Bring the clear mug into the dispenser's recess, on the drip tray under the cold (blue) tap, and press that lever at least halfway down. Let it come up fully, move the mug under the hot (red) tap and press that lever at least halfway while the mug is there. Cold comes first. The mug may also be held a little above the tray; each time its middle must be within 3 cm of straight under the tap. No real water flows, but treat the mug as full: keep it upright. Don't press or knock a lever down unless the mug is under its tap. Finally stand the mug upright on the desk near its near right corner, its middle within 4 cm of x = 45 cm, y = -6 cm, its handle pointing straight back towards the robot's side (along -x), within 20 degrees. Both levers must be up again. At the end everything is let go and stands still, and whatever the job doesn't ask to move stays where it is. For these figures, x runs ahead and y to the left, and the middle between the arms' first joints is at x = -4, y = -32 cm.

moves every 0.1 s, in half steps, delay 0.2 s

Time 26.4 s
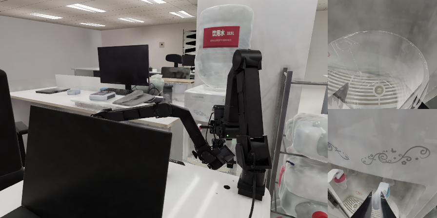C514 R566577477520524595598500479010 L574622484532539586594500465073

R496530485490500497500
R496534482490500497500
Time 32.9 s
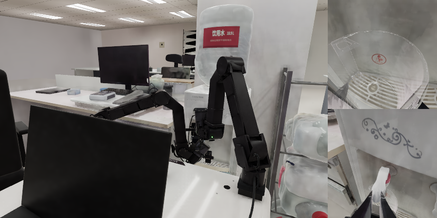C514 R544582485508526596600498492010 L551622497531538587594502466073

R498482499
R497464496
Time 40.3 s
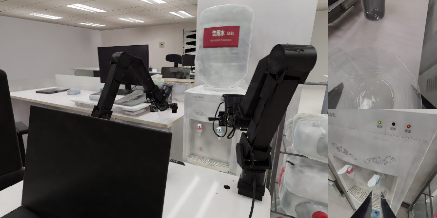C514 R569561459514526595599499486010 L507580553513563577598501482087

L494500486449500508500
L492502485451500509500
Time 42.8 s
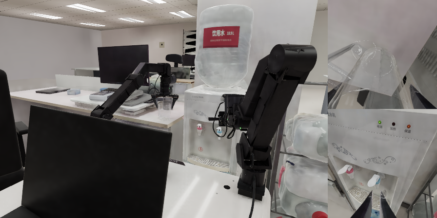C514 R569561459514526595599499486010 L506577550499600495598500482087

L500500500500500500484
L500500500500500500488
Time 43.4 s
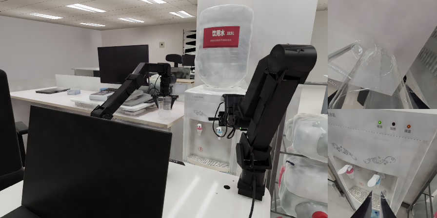C514 R569561459514526595599499486010 L506577550499600495598500482075

L498498499497452501490
L497504496497406501490
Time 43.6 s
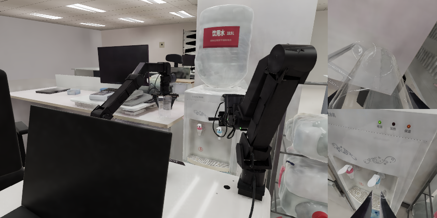C514 R569561459514526595599499486010 L506575551500600496598500482075

L497508496497378501490
L498504499497370501490
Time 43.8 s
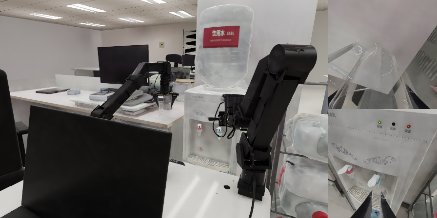C514 R569561459514526595599499486010 L506575551500600496600500498075

L501496503502368501490
L500498500500368500490
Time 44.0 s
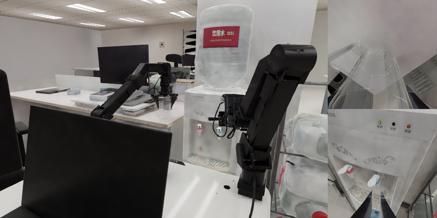C514 R569561459514526595599499486010 L505576552501600495594501534075

L498504499499368502490
L499498502500366500490
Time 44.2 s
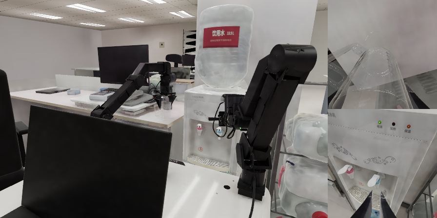C514 R569561459514526595599499486010 L504576553503600496573501568075

L499496502502366501490
L498496499502368501490
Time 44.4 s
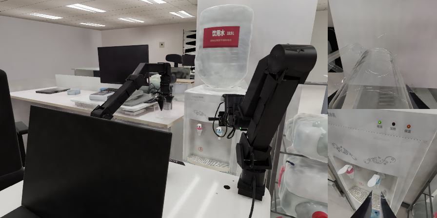C514 R569561459514526595599499486010 L502576553503600497541502591075

L499500502502414501490
L500502504502460501490
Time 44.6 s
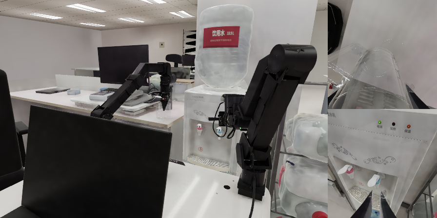C514 R569561459514526595599499486010 L501576553503600499501501600075

L500504504500488500490
L500508504
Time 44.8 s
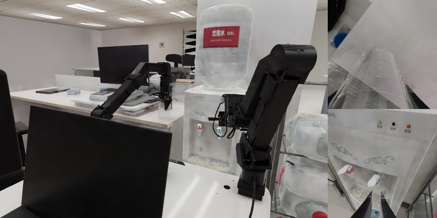C514 R569561459514526595599499486010 L500576552503600500477501597075

L499512502499498502514
L496510498499498502514
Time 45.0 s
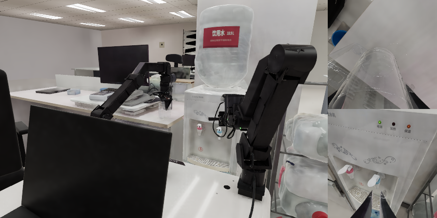C514 R569561459514526595599499486010 L500576553504600501475500597075

L496506498499498502511
hold
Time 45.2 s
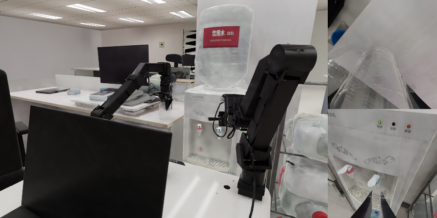C514 R569561459514526595599499486010 L500577553504600501475500597081

hold
hold
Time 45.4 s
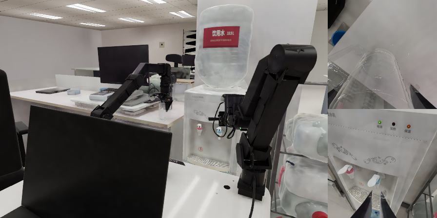C514 R569561459514526595599499486010 L500577553503600501475500597087

hold
L498476499512498495500
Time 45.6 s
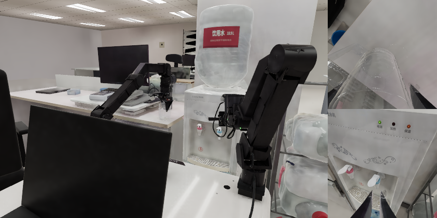C514 R569561459514526595599499486010 L500577553503600501474500597087

L496452498524500488500
L499428502534500481500
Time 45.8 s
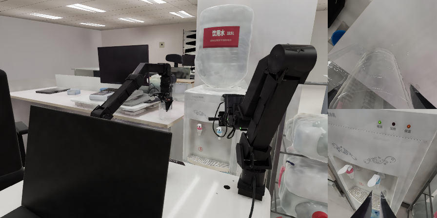C514 R569561459514526595599499486010 L500577552503600501474500597087

L499424502538500479500
L487430487537500480500
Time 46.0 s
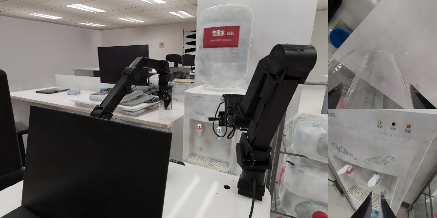C514 R569561459514526595599499486010 L499571551507599508473494596087

L479430474537500480500
L489454486524500488500
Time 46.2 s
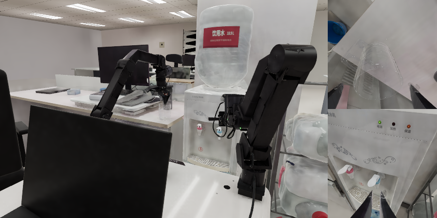C514 R569561459514526595599499486010 L497564550513597519473485595087

L501482503513500493500
L505508507
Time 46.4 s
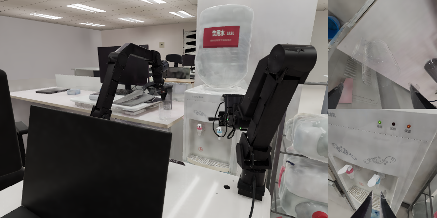C514 R569561459514526595599499486010 L495557547519594529472477593087

L503508504
L504504506
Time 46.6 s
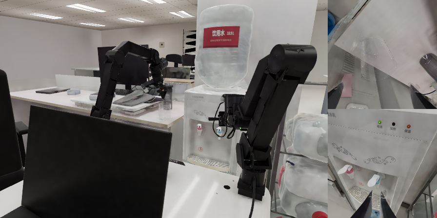C514 R569561459514526595599499486010 L495555547520593531471475592087

L503504504
L503504504
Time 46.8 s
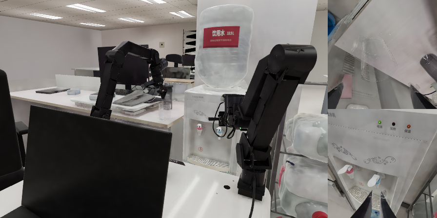C514 R569561459514526595599499486010 L495555547520593531471475592087

L501506503
L502504501
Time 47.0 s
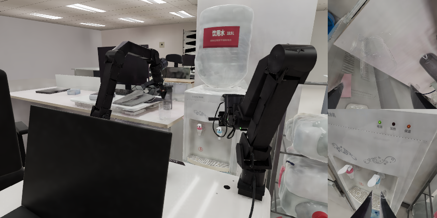C514 R569561459514526595599499486010 L495555547521592532471475592087

L500502500
hold
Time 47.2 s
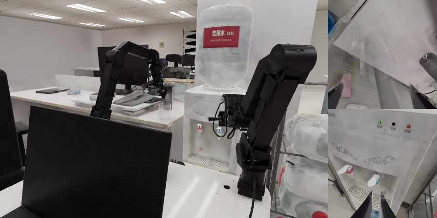C514 R569561459514526595599499486010 L495556547521592532471475592087

hold
hold
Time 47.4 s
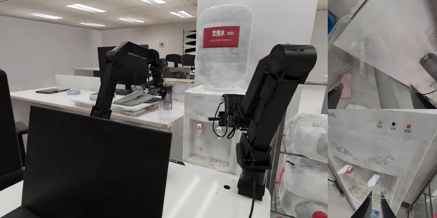C514 R569561459514526595599499486010 L495556548521593532471475592087

hold
hold
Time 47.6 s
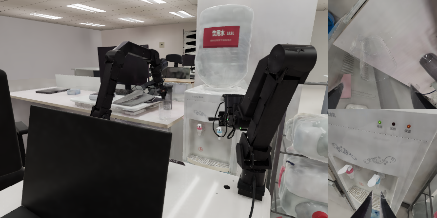C514 R569561459514526595599499486010 L495556548521593532471475592087

hold
hold
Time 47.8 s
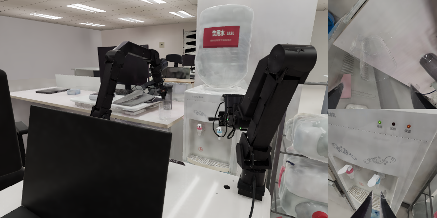C514 R569561459514526595599499486010 L495556548521593532471475592087

hold
hold
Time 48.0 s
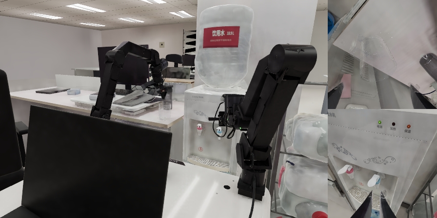C514 R569561459514526595599499486010 L495556548521593532471475592087

hold
hold
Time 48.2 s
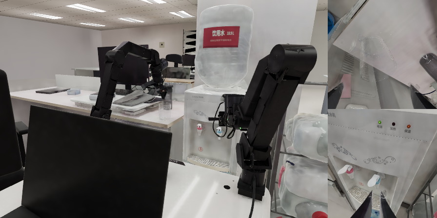C514 R569561459514526595599499486010 L495556548521593532471475592087

hold
hold
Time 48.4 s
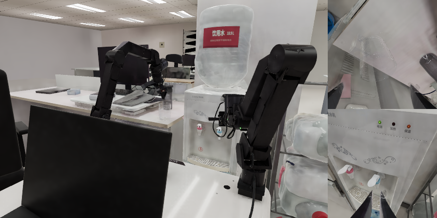C514 R569561459514526595599499486010 L495556548521593532471475592087

done
